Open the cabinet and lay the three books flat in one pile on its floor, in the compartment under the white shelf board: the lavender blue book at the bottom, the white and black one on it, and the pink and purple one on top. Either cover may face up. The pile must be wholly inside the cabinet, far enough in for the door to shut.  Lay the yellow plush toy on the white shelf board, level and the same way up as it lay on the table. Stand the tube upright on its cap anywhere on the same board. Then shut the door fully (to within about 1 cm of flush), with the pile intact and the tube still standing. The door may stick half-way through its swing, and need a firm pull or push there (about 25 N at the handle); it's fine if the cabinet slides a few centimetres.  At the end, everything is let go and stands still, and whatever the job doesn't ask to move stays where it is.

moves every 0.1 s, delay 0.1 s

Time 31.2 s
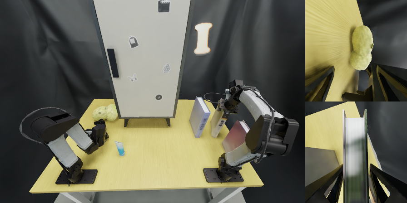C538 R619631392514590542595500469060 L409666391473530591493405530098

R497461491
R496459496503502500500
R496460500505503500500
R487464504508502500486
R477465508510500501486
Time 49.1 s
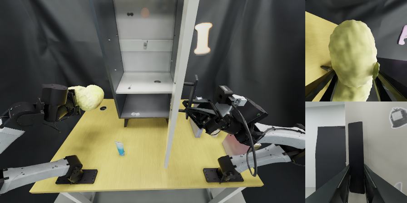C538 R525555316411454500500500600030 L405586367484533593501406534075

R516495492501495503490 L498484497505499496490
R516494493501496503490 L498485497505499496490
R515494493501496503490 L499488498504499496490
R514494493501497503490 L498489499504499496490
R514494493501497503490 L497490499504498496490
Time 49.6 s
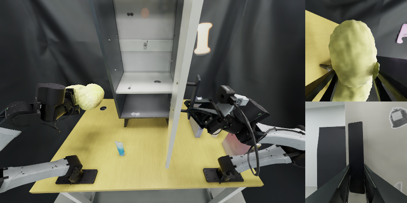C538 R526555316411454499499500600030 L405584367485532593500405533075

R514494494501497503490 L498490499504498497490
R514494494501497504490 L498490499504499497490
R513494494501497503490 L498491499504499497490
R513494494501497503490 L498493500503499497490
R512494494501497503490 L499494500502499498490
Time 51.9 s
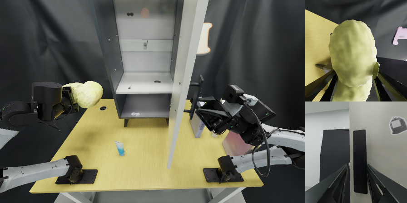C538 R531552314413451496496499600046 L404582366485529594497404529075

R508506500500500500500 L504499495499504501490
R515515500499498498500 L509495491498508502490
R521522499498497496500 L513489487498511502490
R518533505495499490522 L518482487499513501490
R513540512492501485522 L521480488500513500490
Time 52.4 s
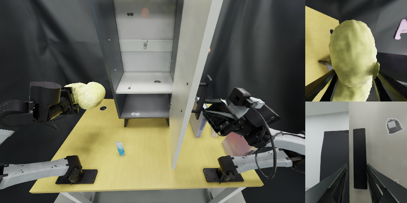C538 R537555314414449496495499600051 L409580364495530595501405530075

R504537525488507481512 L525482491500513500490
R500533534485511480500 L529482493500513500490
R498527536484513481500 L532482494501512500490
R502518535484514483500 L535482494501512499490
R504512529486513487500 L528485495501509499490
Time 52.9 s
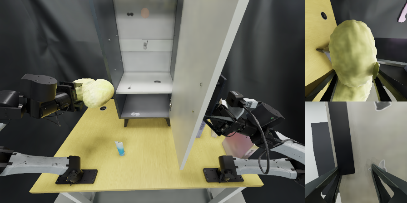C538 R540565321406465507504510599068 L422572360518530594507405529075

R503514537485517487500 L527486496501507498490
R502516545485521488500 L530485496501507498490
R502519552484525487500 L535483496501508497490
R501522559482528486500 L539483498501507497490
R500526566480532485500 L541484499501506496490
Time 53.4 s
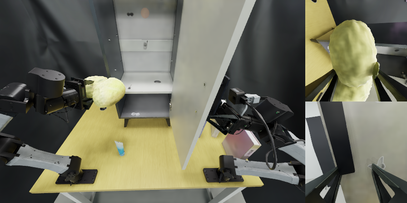C538 R543566322403477507504514599069 L437568358531531590512405529075

R500529572479536484500 L542485499501506496490
R499528572481537487500 L527487499501504495490
R499527572483537489500 L513489499501502495490
R499527572484537491500 L502491498501501496490
R499527572485537491500 L496489498502501496490
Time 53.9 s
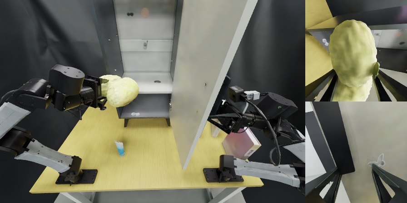C538 R544566322401485507504517598070 L451567359535532588515405529075

R498527572485537491500 L496489498502501496490
R498527572485537491500 L496490498502500496490
R498527572485538491500 L497492499501500497490
R498527572485538491500 L499495499
R498526572485538491500 L500498501
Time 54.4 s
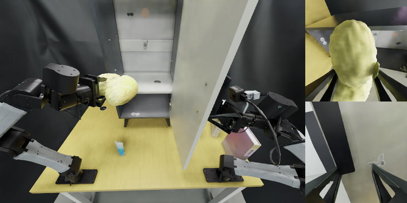C538 R544566322401485507504517598070 L450565358537530588511404527075

R498527572485538491500 L500500501
R498526572485538492500
R498526572485538492500
R498526572485538492500
R500500500500500500500 L500500500500500500490
hold
R500501503
R500501505
R499499501502501499481 L507498501
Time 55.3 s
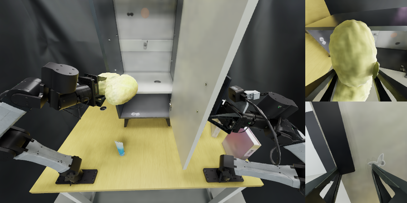C538 R544566322401485507504517598070 L450564358537529588511404527075

R499497497505498499481 L513497503500501499490
R500494496509498498490 L527496507500502498490
R501490495512497497500 L537496511500502497490
R501489493512496497500 L534495509500503497490
R501486495510497499500 L534496515500502497490
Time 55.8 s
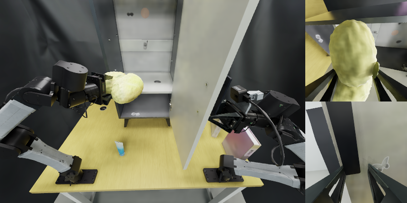C538 R544564319401486500499510600051 L458564360538529588511404527075

R501487497508499499500 L533495519500502497490
R500488500506500500500 L527494518501501497490
R500490502504501500460 L529497522500501498490
R500494504502502499460 L528500526500500498490
R500495505501503499468 L523498525
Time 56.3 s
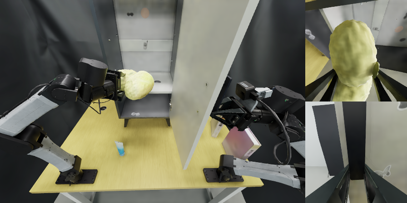C538 R545560317401486496496501600031 L469564368537528589510404527075

R500495503501502500471 L524501528500500498490
R500495503501502500471 L524501531500500498490
R500495503500502500471 L520499529
R500495505 L521503532500500498490
R501495506500504501490 L521504533
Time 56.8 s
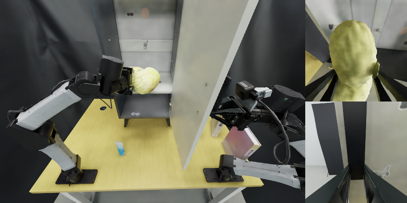C538 R544560317401487496496500600030 L477566380532529590509404527075

R501495506500504501490 L519502532501501498490
R500494509500506502490 L518505535501501498490
R500493513500509502490 L518507536501501499490
R499493515500510503490 L516505534
R497492515500510503490 L515507536500501499490
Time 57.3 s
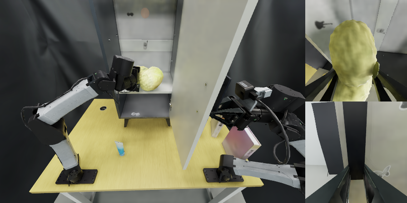C538 R544561317401488496496500600030 L483570394528529591509404528075

R494491516500511503490 L513509537500501500490
R493490516500511504490 L511508536
R489489515500510504490 L509512538500501501490
R486488513501509505490 L509513539499501501490
R486488513501508505490 L509508531
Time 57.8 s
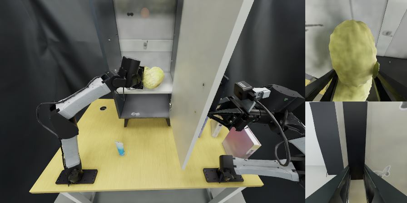C538 R542561317401488498498499600030 L486575409525531592511405529075

R481488511500506505490 L509506530500502499490
R477488509500504505490 L509504527501502498490
R477487509500504505490 L508500522502502497490
R474488508500504505490 L506502520502501497490
R474488508500504505490 L506501516502501496490
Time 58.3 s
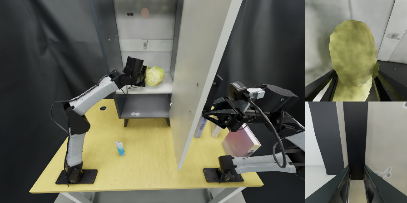C538 R538561316401488498498499600030 L488578420523531592511405529074

R476488508500504505490 L506498515503502496490
R478489507499503505490 L505500511502502497490
R482490507499503505490 L503502507501502498490
R484491506499502504490 L503505505
R485492506499502504490 L503509504
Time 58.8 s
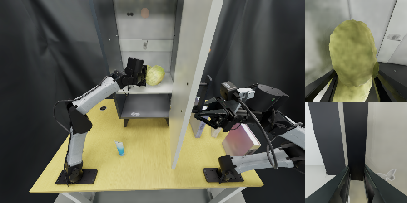C538 R532561316401489497497499600030 L488579423523529593509404527074

R485493505499502504490 L502510503499502500490
R486494505499502503490 L500507502499502500490
R486495505499502503490 L499501501
R489495506499502503490
R491495505499502503490 L498498500
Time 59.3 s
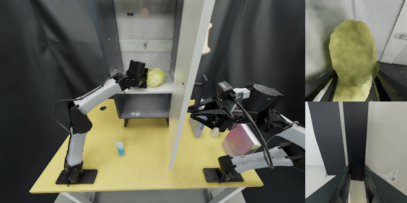C538 R529561316401489497497499600030 L489583424522530593510405529074

R492495505499502503490 L497498499
R493495505499502502490 L497497499
R494495505499502502490 L496497498
R494495505499502502490 L496498498
R495495505499502503490 L496497498
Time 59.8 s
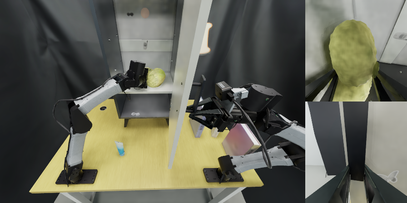C538 R528561316401489497497499600030 L490583424523530593509405528074

R495495505499502503490 L497497499
R495495505499502503490 L499497499
R495495505499502502490 L499498499
R495496505499502502490 L499497498
R496495505499502503490 L499497499
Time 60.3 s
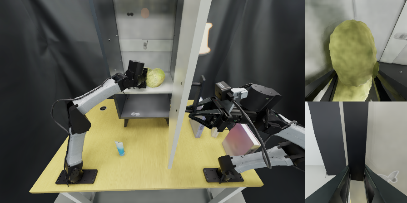C538 R528561316401489497497499600030 L489583424524530592510405529074

R496495505499502503490 L500498499
R496496505499502502490
R497495505499502502490
R497495505499502502490
R497495505499502502490
R497495505499502503490
R497495505499502502490
R497496505499502502490
R497495505499502502490
R497495505499502502539 L500499500499500500525
R498495505499502502539 L500499500499500500525
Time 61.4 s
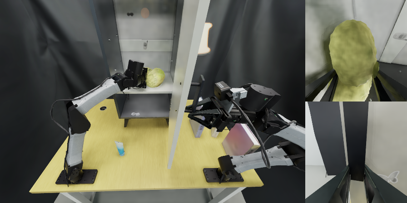C538 R527561316401489496496499600033 L489583424524530592510405529076

R498495505499502502532 L500499500500500500521
R502495502499502503500 L501507501
R505494500500501503500 L502511501498500502500
R505495500 L502511501498500502500
R504499499 L501511501498500502500
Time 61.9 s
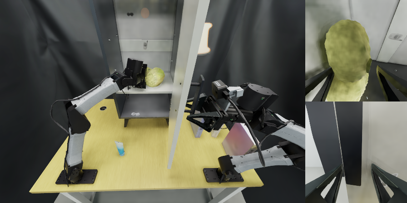C538 R526560317401487499499500600067 L488580423525528593508404527098

R504508498500499496500 L500509499
R505516497500499492500 L499505495499499501500
R511531497499498484500 L495500487
R517542495499497477500 L490494480501497498500
R516538496500497479500 L491493480
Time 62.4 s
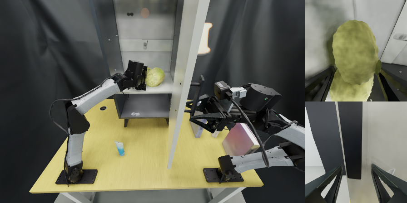C538 R529562317400492499499500600067 L488583422523531592510405529098

R518539495500497478500 L491493474501497499500
R519542496501497476500 L489495470501497499500
R519540498500499476500 L485497462501497502500
R518535500498500478500 L483495457501498504500
R513529499498499482500 L486496466501498505500
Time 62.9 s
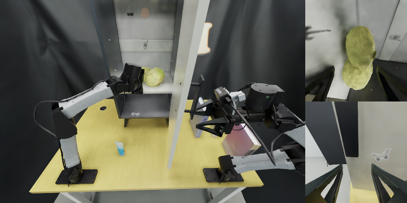C538 R536571318401514501501502600067 L484583410521531593511405529098

R509527506497503484500 L489501466501499508460
R506527511496505485500 L491508464500500512461
R505525515495507486500 L493513461500502515479
R506524520494510487500 L494513459500503517500
R507522521493511488500 L493514460501503518500
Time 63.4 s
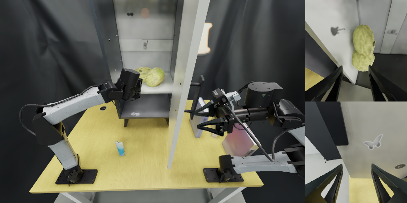C538 R539577323404527510511505599067 L482584395521532592520406528059

R507521521493511488500 L494516461501503518500
R507521523492512489500 L493521462501504519500
R507521523492513489500 L492523463501504520500
R508521523491513489500 L491524464501504520500
R509520522491513489500 L490524464502504519500
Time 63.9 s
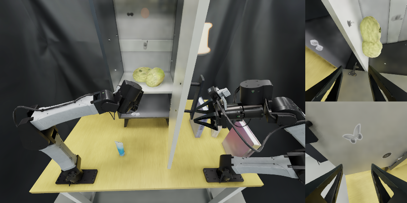C538 R542581333411537524530510595067 L482592379522536591540412525059

R510519524491514489500 L488526465502505519500
R510520524491514489500 L487527465503505520500
R508517516493510492500 L488517478503503515500
R509518516493510492500 L488517478503503515500
R511518517493511492500 L486520476503503516500
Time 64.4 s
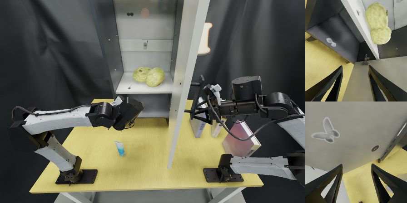C538 R545585343420547536547513587067 L481601365523539589557420520059

R513519522492514491500 L484526470503505518500
R513519524491515490500 L484530467503506519500
R515519524491515490500 L481531469504506518500
R516519524491515490500 L480529471505506518500
R518520523491515490500 L478529473505506517500
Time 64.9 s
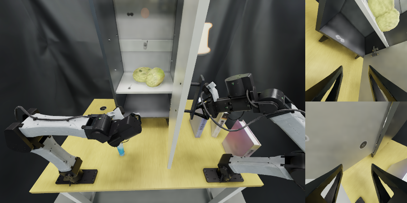C538 R549589352432556547564515576067 L478613352525542587573433511059

R519520522491515491500 L478528474506506517500
R519519521491515491500 L477528477506506516500
R521519521491515491500 L476528478506507517500
R522518522491516491500 L475529479507508517500
R522518520491515491500 L476525482507507516500
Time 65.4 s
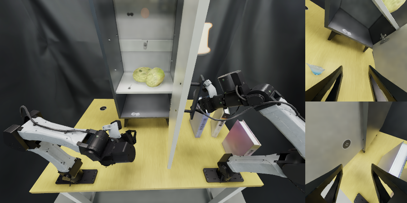C538 R555594363448565555579514559067 L472626340528543586585447499059

R524519521490516491500 L476527484507508516500
R526521522490517491500 L475527485508508517500
R525518518491515492500 L477524488508508515500
R527519518491516492500 L477524491509508516500
R530519521490517491500 L476525494510509516500
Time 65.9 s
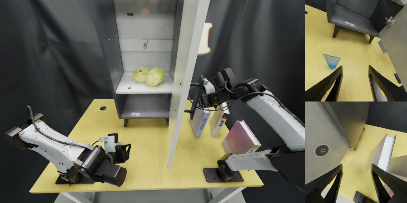C538 R563600374467575558591511539067 L465639331531545584592463485059

R526518517491515492500 L479520496509507514500
R528519517490515492500 L480520499510507514500
R528519515490515493500 L482518502510507514500
R528517514491514493500 L482518504511507514500
R524517512491512494500 L483515505510506513500
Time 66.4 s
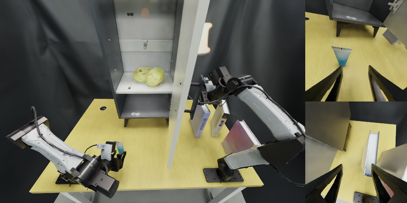C538 R573605384485581557598506518067 L457650329532544584594479474059

R521516508491510494500 L486510506509505511500
R519514506492509495500 L486508506509504510500
R516513504492507496500 L488505506509503509500
R513512502493506497500 L489503506508503508500
R511510500494504497500 L491502505508503508500
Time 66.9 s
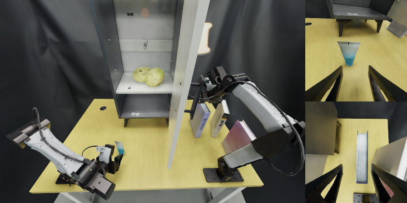C538 R579609390495584554600502506067 L452656331532543584595489470059

R509510499494503497500 L491502505507502508500
R509510499494503497500 L491501505507502507500
R509510500493503498500 L490501506507502508500
R508510499493503498500 L489502506508502508500
R507509498494502498500 L492499505507502507500
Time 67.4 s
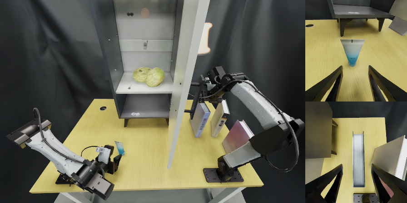C538 R582610392498585552600501501067 L450658332531543585595494469059

R505509495494501498500 L494498504507502506500
R504508494495501498500 L495497504506502506500
R504508494495500498500 L495497504506502506500
R504508494495500498500 L495496504506502506500
R504508494495500498500 L496496504506501505500
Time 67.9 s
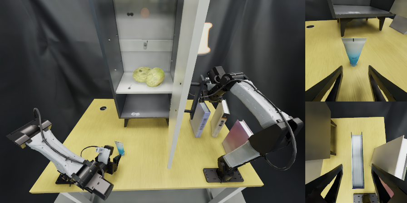C538 R582610392499586552600501500067 L449659332531542585595495468059

R503507494495500498500 L496496503505501505500
R502506496496500499500 L496498503504501505500
R501505498497500499500 L497499502503501503500
R501502499 L498499501
hold
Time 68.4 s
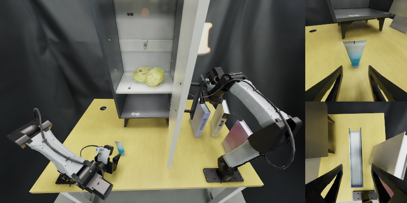C538 R583612391501588548600499500067 L448658333530539587594500467059

hold
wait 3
R498499501 L504502500
R497499502501499500500 L507503501499501500500
R495499506503498501500 L513505504499502499500
R493499509505497501500 L517506507498504498500
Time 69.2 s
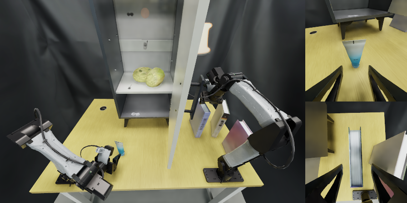C538 R583612391501588548600499500067 L449658333531539587594503465059

R492504512505497501500 L518505511498503497500
R493511514505498501500 L520503512498503495500
R495517513504498501500 L520502512498503495500
R495519512504498501500 L519503513498502495500
R495518510504498501500 L517502512498502494500
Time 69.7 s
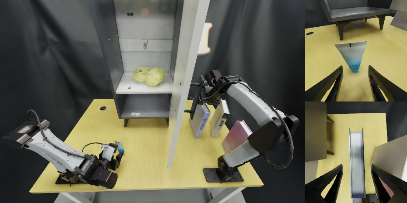C538 R582617394501587549600499500067 L451661339531539587593504465059

R496514509505498502500 L517502511497502494500
R496508507505498502500 L515501507496502494500
R497505505505498502500 L513501506496502494500
R497503503504499502500 L510501504496501494500
R498504501503499501500 L506502505496500495500
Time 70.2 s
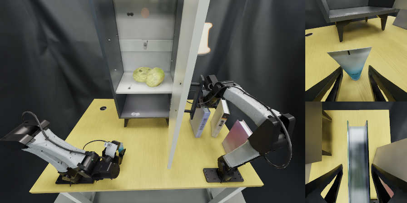C538 R582625396501588548600499501067 L453663343530538587594505465059

R498504500502499501500 L506502505497500495500
R499504499 L505502505497500495500
R499504498501499501500 L504502504497499496500
R499503498 L504502503496499496500
L505501502496500495500
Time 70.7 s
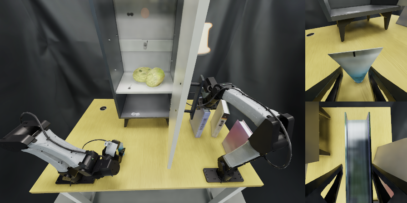C538 R582628396501588547600498501067 L451664346528538588594507467059

L506501501496500495500
R498498499 L506500500497501495500
R498498499 L507499499497501495500
R498498499 L507500499497500495500
R498498500 L507499499497500494500
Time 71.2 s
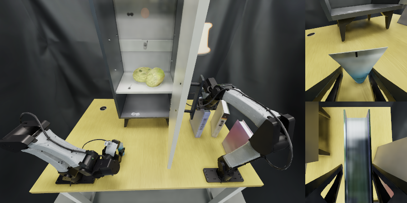C538 R582628395501588548600499501067 L451665346528539588594507467059

R498499501 L507499500497500495500
L505499500497500496500
L504499500498500497500
L503499499
L502498500
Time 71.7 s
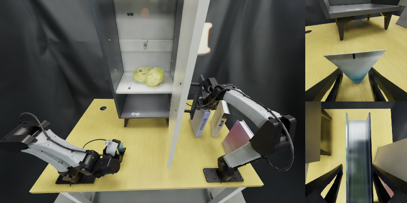C538 R582628395500587549600500501067 L452665346529540587594503467059

L501498500
L501498500
hold
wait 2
L500499500500500500495
L500499500500500500495
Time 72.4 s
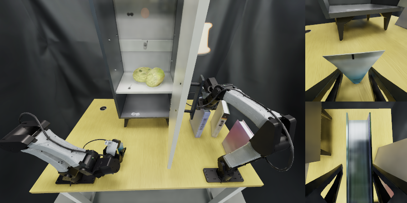C538 R582628395500587549600500502067 L453665346530540587594502467057

L500499500500500500494
L500500500500500500494
L499500500501500501494
L499500500501500501494
L499500500500500501494
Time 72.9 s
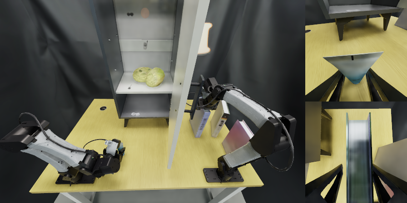C538 R582628395500587549600500502067 L453664346530540587594501467047

L499500500500500501494
L499500500500500500494
L500500500500500500494
L500500500500500500495
L500500500500500500507
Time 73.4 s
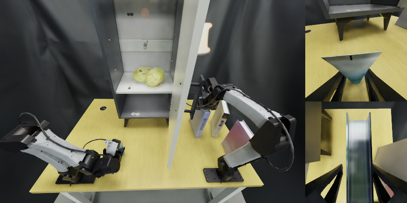C538 R582628395500587549600500502067 L453664346530540587594502467043

L499501500
hold
L494500500501500505500
L489498501501500509500
L494487501501501509500
